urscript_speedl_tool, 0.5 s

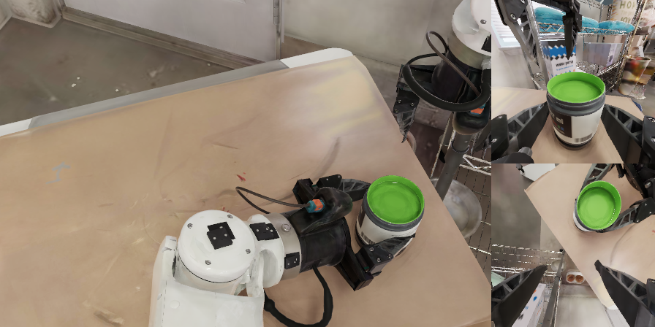R 242 611 450, 0 100 0, -96 0 26, 80. L 176 668 371, 86 31 40, 42 0 -91, 72. Camera 716, 0 83 56, 100 0 0

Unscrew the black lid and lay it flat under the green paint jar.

speedl(in_tool([0.000, 0.000, 0.000, 0.00, 0.00, 0.00]), a=5) # right
rq_move(0) # right
speedl(in_tool([-0.013, -0.001, 0.005, 0.00, 0.01, 0.00]), a=5) # left
rq_move(0) # left
